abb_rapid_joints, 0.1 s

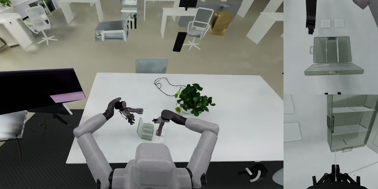R joints 97 37 -119 -92 -16 -16 42, 486 -115 111, 27 23 -94, 20 94 29, 1. L joints -100 37 111 -78 -41 19 -66, 465 102 191, -8 -38 -92, -98 21 0, 21. Camera -60 59 1201, 64 -4 -77, -3 -100 2
T_ROB_R: MoveAbsJ [97.3,37.0,-119.1,-91.9,-15.7,-15.6,42.0], vmax, fine, tool0;
T_ROB_R: g_MoveTo 0.6;
T_ROB_L: MoveAbsJ [-99.8,37.4,111.0,-78.0,-41.4,19.4,-66.1], vmax, fine, tool0;
T_ROB_L: g_MoveTo 21.1;

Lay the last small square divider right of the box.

T_ROB_R: MoveAbsJ [96.2,44.8,-120.1,-92.5,-19.7,-19.6,33.9], vmax, fine, tool0;
T_ROB_R: g_MoveTo 0.0;
T_ROB_L: MoveAbsJ [-102.6,31.5,112.7,-78.3,-44.3,23.5,-64.1], vmax, fine, tool0;
T_ROB_L: g_MoveTo 20.5;
